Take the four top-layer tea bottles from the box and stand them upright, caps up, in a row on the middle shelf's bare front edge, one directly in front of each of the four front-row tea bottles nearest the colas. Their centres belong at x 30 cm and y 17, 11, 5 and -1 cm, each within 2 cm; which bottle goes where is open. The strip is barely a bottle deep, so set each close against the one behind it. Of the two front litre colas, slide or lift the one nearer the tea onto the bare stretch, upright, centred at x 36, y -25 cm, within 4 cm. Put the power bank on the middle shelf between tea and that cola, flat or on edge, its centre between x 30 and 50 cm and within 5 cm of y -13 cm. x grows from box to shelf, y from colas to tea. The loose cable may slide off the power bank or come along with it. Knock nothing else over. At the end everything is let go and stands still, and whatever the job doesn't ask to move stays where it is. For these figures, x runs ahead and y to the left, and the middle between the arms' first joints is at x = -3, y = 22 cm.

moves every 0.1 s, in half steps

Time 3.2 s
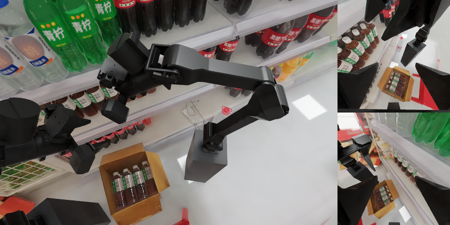C560 R454604322421560511515502599086 L450612298553568550569499428086

R505502503
R523508517502508498500
R547516532504514499500
R571524543505522497500
R589536553507526495500
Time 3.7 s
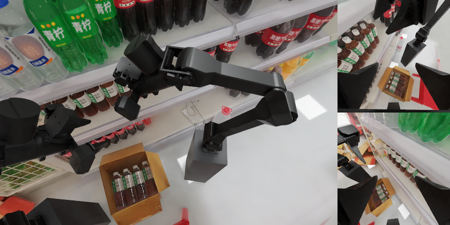C560 R465608329424561521525499597086 L450612298553568550569499428086

R604548553507532495500
R616560554509536494500
R623570549509538494500
R624580545510540492500
R619590538510540492500
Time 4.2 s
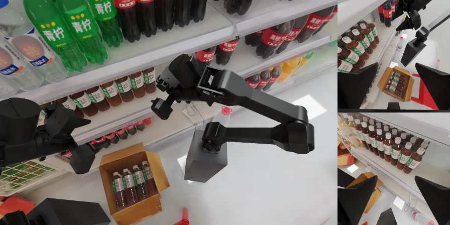C560 R494624342438562548554489583086 L450612298553568550569499428086

R614596533508540491500
R604596529508538491500
R591592522508536491500
R578588518506534491500
R564576515505528493500
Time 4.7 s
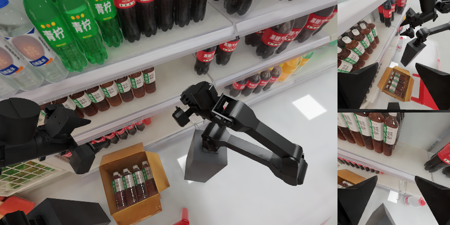C560 R518646348461561569576480561086 L450612298553568550569499428086

R551564512505524493500
R535548509503518495500
R519528506502510498500
R507510504
hold
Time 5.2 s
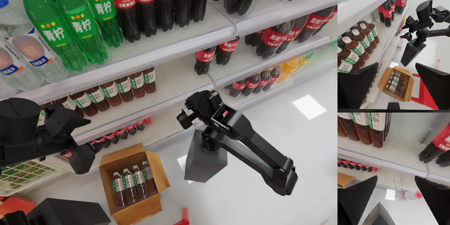C560 R524655350470560574582476553086 L450612298553568550569499428086

hold
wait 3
R497498505
R494496511500504502500
R493492517501506504500
R490492520501506506500
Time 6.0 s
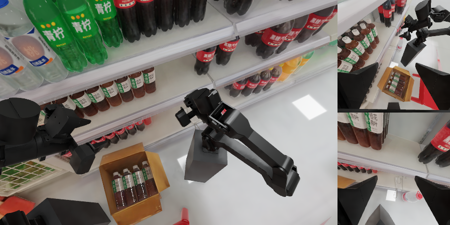C560 R523654352471559575584478550086 L450612298553568550569499428086

R487492526503508507500
R485494532503508507500
R486492538502510509500
R487492542504510509500
R487492546504510509500
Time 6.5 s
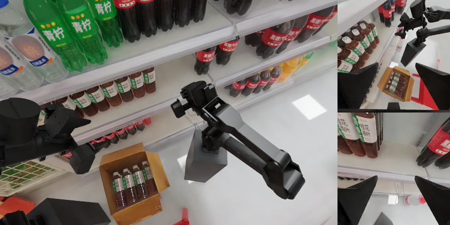C560 R520652361473555579589482543086 L450612298553568550569499428086

R492494551504512509500
R495494554506512511500
R499498555508512512500
R503500556506514511500
R509502557506514509500
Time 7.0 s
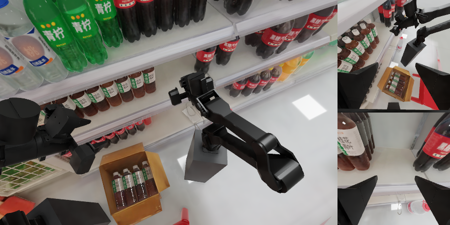C560 R519652375478550584594489532086 L450612298553568550569499428086

R513504558508514510500
R519504557510514510500
R526506554510514510500
R529508551511514508500
R531508547511512508500
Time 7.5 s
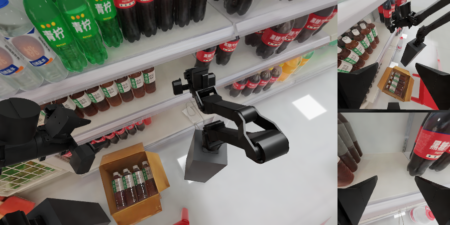C560 R525653388485541590598494519086 L450612298553568550569499428086

R535510542509512506500
R540510536509512506500
R539510530509512506500
R540510526509512506500
R538510522509510504500
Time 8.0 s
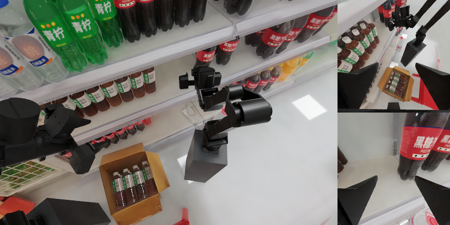C560 R534656397493533594600498508086 L450612298553568550569499428086

R537510518509508504500
R534508513509508504500
R531506510508508502500
R529506508506508501500
R525504505506506501500
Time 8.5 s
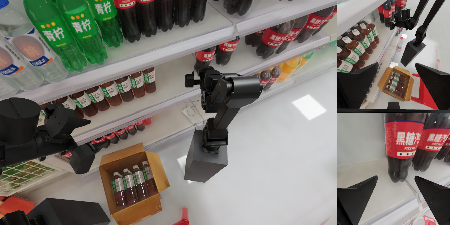C560 R543657400499526596600500501086 L450612298553568550569499428086

R520504504
R514502503502502500500
R508504502
hold
hold
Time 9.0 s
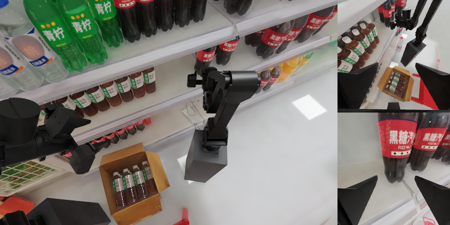C560 R545658400500525597600501499086 L450612298553568550569499428086

hold
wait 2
R499498524
R501498576
R501502616
R500504602
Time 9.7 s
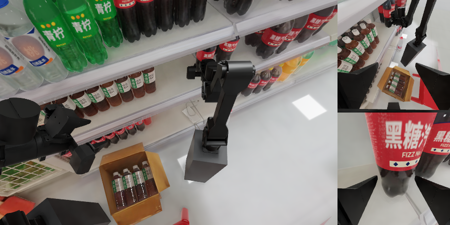C560 R545658415500525597600501500086 L450612298553568550569499428086

R500504549
R500502512
hold
hold
hold
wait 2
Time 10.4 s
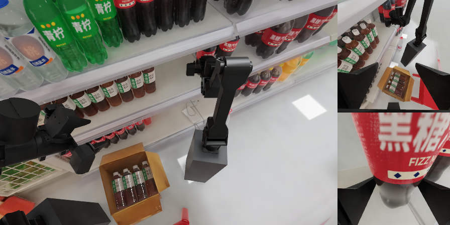C560 R545659419500525597600501500086 L450612298553568550569499428086

R500498500502500500460
R500500498500500500460
R500500500500500500460
R500498500502500500460
R500500500500500500460
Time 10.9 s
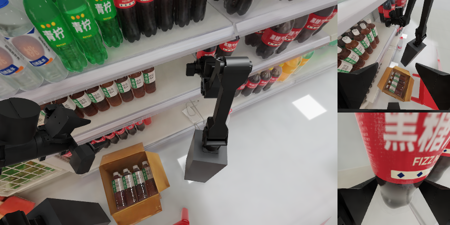C560 R545659419500525597600501500079 L450612298553568550569499428086

hold
hold
hold
hold
R500490500
R500480498498500500490
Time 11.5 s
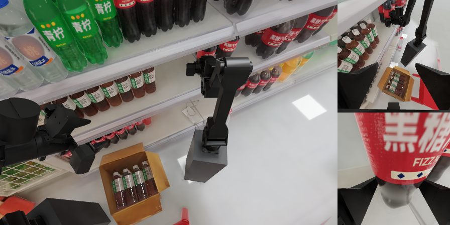C560 R545659419500527596600501500078 L450612298553568550569499428086

R491478496496498499490
R482474496
R476478497504494501490
R474482497506492501490
R475486495506492501490
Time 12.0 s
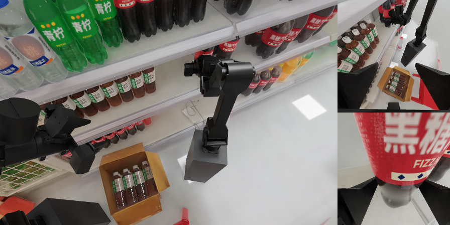C560 R541658416497530595600501503078 L450612298553568550569499428086

R473488495504492501490
R482488498504496499490
R484486501506496499490
R480488498504494501490
R482488496504494501490
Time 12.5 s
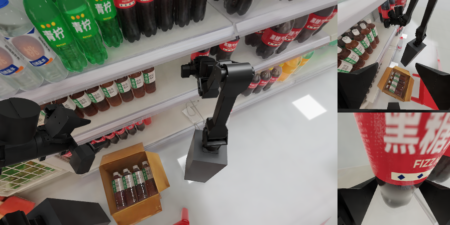C560 R536657415493529595600501508078 L450612298553568550569499428086

R484488499506496501490
R484488499506496501490
R484488499504496501490
R486490499
R489490502504496501490
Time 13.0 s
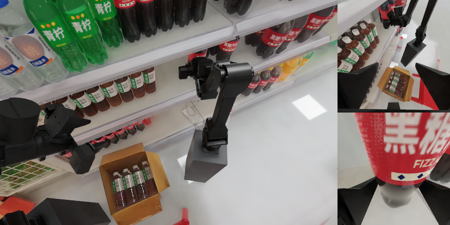C560 R533658414489529595599501511078 L450612298553568550569499428086

R492494500
R491492502506498499490
R490492500506498501490
R489492502506496501490
R491492502
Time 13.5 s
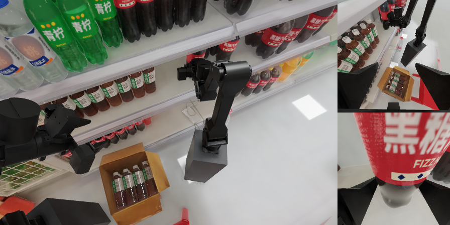C560 R531659413487528595599501513078 L450612298553568550569499428086

R495496503
R497496504
R497498504
R498500502
R496502501
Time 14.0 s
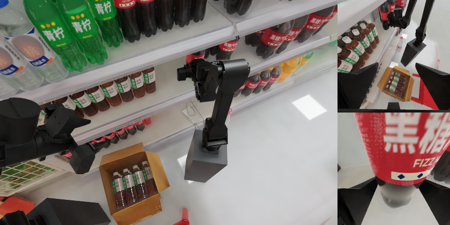C560 R531659413487526596599501513078 L450612298553568550569499428086

R498502502
R498500502
hold
hold
hold
hold
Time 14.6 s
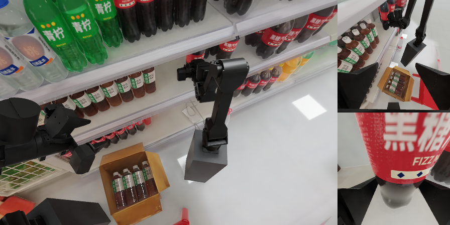C560 R530659414487525596599501513078 L450612298553568550569499428086

R498498502500500500514
R498498502500500500508
R498500500500500500508
hold
hold
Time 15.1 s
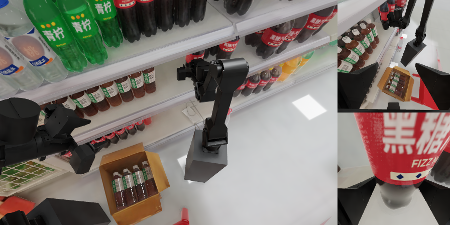C560 R530658414487524596599501513086 L450612298553568550569499428086

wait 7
R501500496
R500494490496500499500
R504490480492500498500
R506488471488500500500
R505486462488500500500
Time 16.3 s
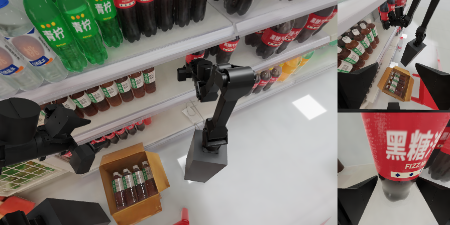C560 R531656409487530595599501513086 L450612298553568550569499428086

R507488453486500499500
R509492445484500497500
R508496440484500497500
R509500443486500497500
R509506445486500499500
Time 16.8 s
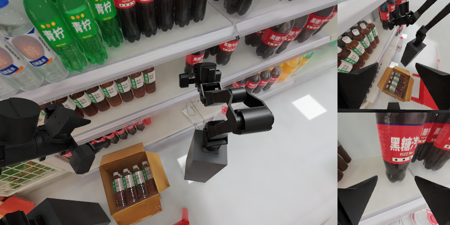C560 R533655395487542590599501514086 L450612298553568550569499428086

R507506453488500498500
R506508460490500498500
R503506476
R502502490
hold
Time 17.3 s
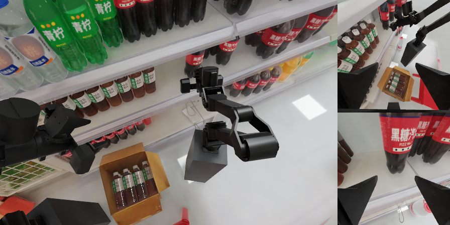C560 R533656388487547587599501514086 L450612298553568550569499428086

hold
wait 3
R508508500496504499500
R531532496488510498500
R561558490476518495500
R587586475467524493500
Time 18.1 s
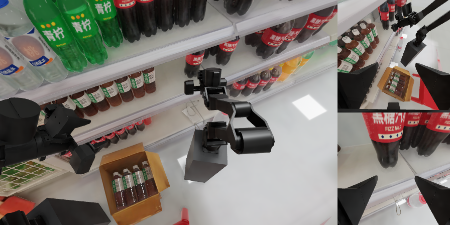C560 R542664387497556583600499505086 L450612298553568550569499428086

R601602455458530496500
R604614431453532501500
R597614411450536506500
R580606396451536511500
R559594389454534515500
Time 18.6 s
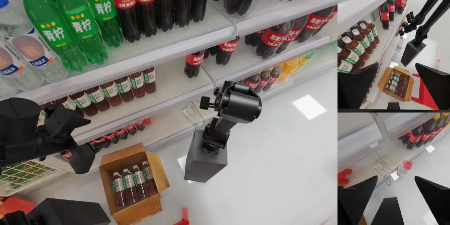C560 R565691366514585552597499475086 L450612298553568550569499428086

R538580391461530521500
R518560408469526522500
R506542430478520518500
R500524457485512511500
R497510483495504505500
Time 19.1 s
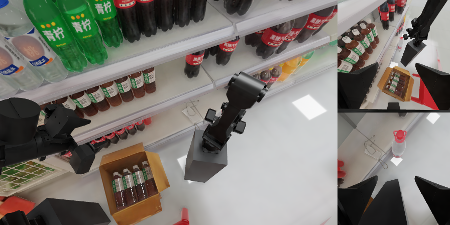C560 R569702348509595530591505458086 L450612298553568550569499428086

hold
hold
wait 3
R502500502
R504502511500494498500
R506506522500488498500
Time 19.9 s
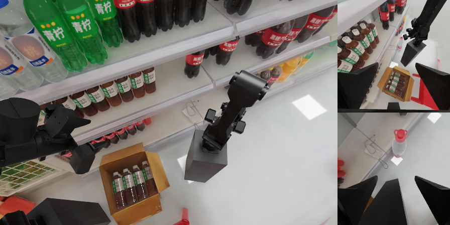C560 R569703349508595530592505461086 L450612298553568550569499428086

R505512534500484500500
R506520542498478500500
R504526552500474498500
R499536555500470498500
R496546560500466498500
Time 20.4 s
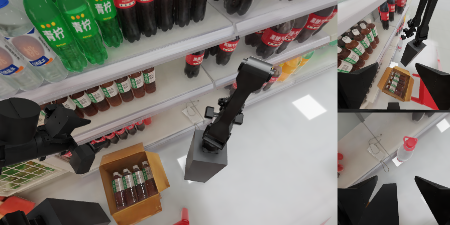C560 R569709361502595531598504481086 L450612298553568550569499428086

R492556562500464498500
R486566560501462496500
R478576557501462496500
R472584549500462498500
R465588540500464498500
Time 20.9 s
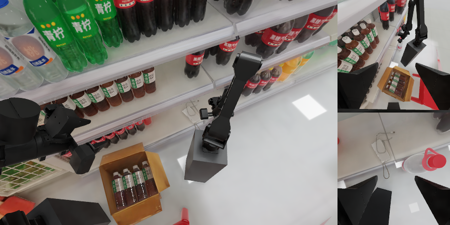C560 R564728375494595530599502514086 L450612298553568550569499428086

R461590531500464498500
R459590520500466498500
R461586513502468498500
R463580503502470498500
R466570497502474498500
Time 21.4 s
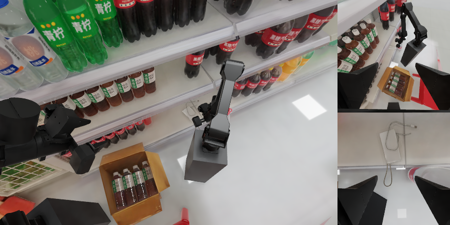C560 R555749378487595529591501541086 L450612298553568550569499428086

R471556494500480498500
R478540496500486500500
R487524495500492500500
R496510499
hold
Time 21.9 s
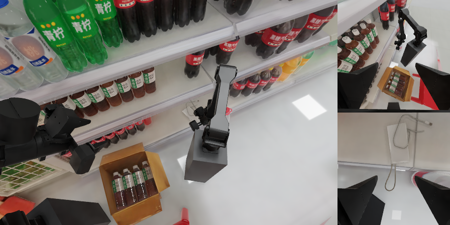C560 R551756377484595528587500549086 L450612298553568550569499428086

hold
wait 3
R499508506500496500500
R495526525502488500500
R488548549502478502500
R485558562504472503500
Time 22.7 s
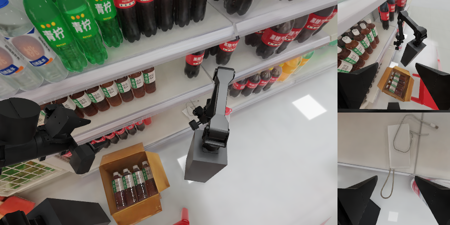C560 R550763383481594527582500557086 L450612298553568550569499428086

R483558564504470503500
R483548554504474501500
R489530536502482500500
R495512513502492500500
R500504502
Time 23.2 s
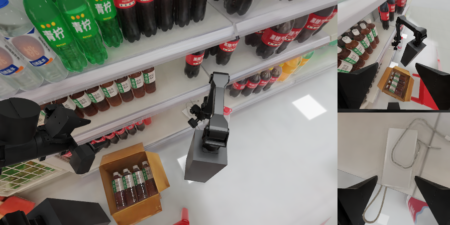C560 R547772393476594525572500570086 L450612298553568550569499428086

hold
hold
hold
hold
R500500502500500500460
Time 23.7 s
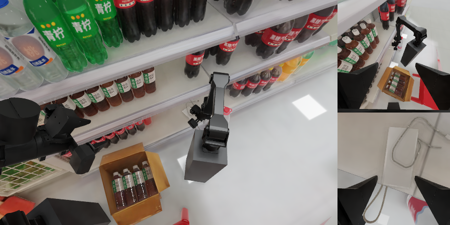C560 R547772392475594525572500570078 L450612298553568550569499428086

R500500500498500500460
R498500500500500500460
R500500500500500500460
R502498500500500500460
R500500502500500500460
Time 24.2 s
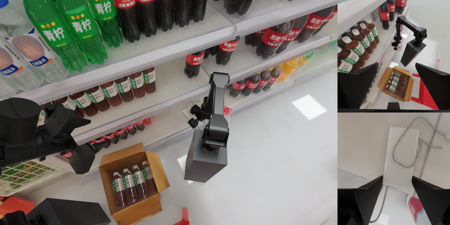C560 R547772392475594525572500570060 L450612298553568550570499428086

hold
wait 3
R500494498
R503480496500502498490
R507460493502504498490
R511440488502508498490
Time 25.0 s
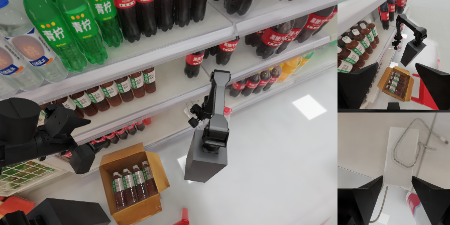C560 R548766391477594526573499568060 L450612298553568550569499428086

R513424478503510496490
R512412472503512496490
R511406464503512495490
R511404455503512495490
R509404447505512497490
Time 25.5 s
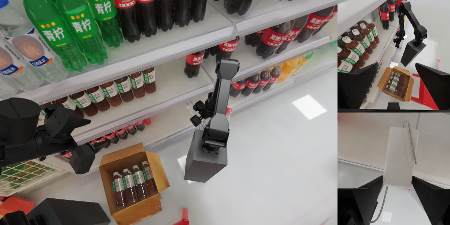C560 R550744382483594530579495561060 L450612298553568550569499428086

R505408442505512497490
R504416440503512496490
R501428443503510496490
R500442451503508496490
R498458461503506496490
